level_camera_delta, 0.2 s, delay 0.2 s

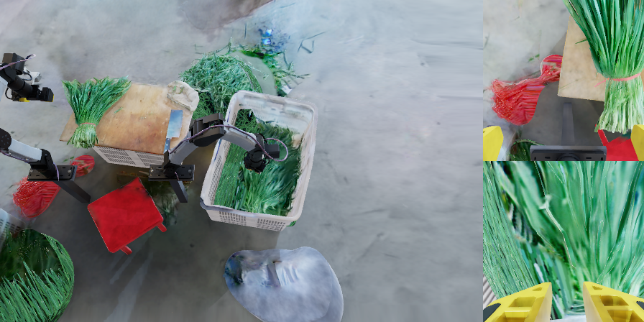R 66 1362 650, -1 100 0, 91 1 -42, 22. L -886 1085 857, -2 97 23, 100 2 1, 93. Camera 1333, 0 89 46, 100 0 0

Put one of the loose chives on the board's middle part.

R536577468500501500501 L502496500501502498501
